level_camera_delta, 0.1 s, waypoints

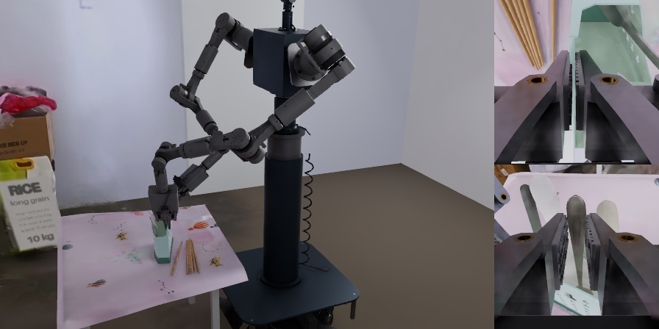R -316 772 1675, -69 53 -49, -53 9 84, 12. L -292 822 1606, -3 90 44, -100 1 -9, 2. Base. Head 0 60. Camera 967, 0 34 94, 100 0 0

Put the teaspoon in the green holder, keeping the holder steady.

R497508502500500499488 L500500500502500500498 B500500500 E500500
